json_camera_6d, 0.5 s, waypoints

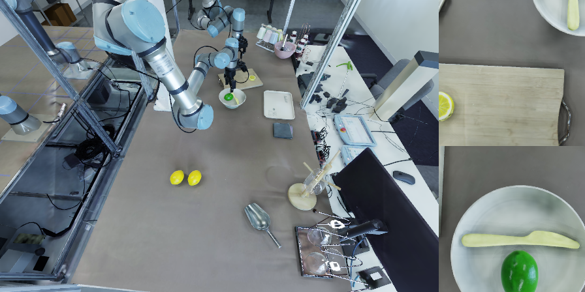R 69 -400 1308, -1 59 81, 35 76 -55, 88. L 121 -656 1430, 0 58 82, -94 28 -20, 88. Camera 997, 1 -58 -81
{"right": {"position": [0.069, -0.400, 1.308], "rotation": [0.937, -0.279, 0.211, 0.350, 0.760, -0.548], "gripper": 0.088}, "left": {"position": [0.121, -0.656, 1.430], "rotation": [0.342, 0.768, -0.541, -0.940, 0.277, -0.201], "gripper": 0.088}}

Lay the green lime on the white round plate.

{"right": {"position": [0.070, -0.408, 1.301], "rotation": [0.937, -0.280, 0.209, 0.350, 0.761, -0.546], "gripper": 0.088}, "left": {"position": [0.121, -0.656, 1.430], "rotation": [0.342, 0.769, -0.540, -0.940, 0.277, -0.201], "gripper": 0.087}}
